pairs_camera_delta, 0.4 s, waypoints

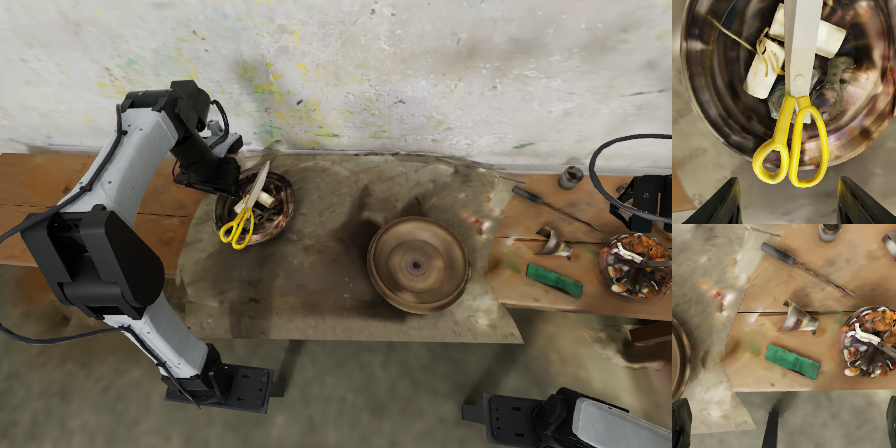R 433 -20 443, 13 -1 99, 99 6 -13, 98. L -238 -72 709, 11 40 91, 96 18 -19, 49. Camera 732, -8 -46 -88

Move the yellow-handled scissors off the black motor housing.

L: position x=+9 y=+0 z=+24 rotation rx=-2.8 ry=+0.1 rz=+2.7
